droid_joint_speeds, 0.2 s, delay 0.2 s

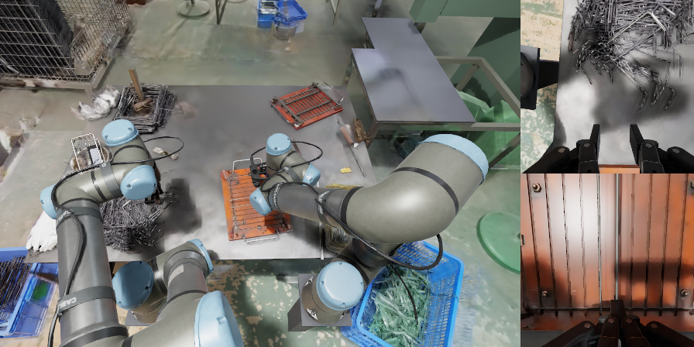R joints -48 -92 -133 -44 89 -58, 385 -120 43, 3 0 -100, 99 17 3, 2. L joints -62 -54 -133 -84 89 -72, 275 271 194, 1 0 -100, 99 16 1, 36. Camera -166 -45 980, 57 -2 -82, 0 -100 2

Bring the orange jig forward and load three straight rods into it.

[0.00, 0.00, 0.00, 0.00, 0.00, 0.00, 1.00, 0.00, 0.00, 0.00, 0.00, 0.00, 0.00, 0.59]
